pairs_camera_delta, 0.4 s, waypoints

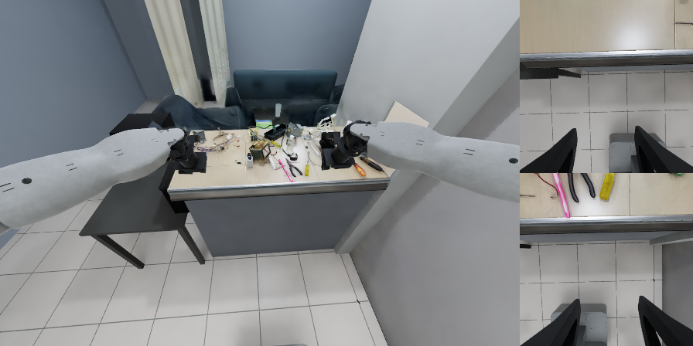R 276 -24 700, -2 39 92, 100 -3 4, 49. L -241 -8 687, -1 39 92, 100 -3 2, 49. Base. Head -3 45. Camera 704, 0 -71 -70

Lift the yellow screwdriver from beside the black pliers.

R: position x=+0 y=+0 z=+0 grip=+1 | L: position x=+0 y=+0 z=+0 rotation rx=-0.1 ry=+0.1 rz=+0.0 grip=+1 | base forward=+19 left=+5 turn_left=+0.0
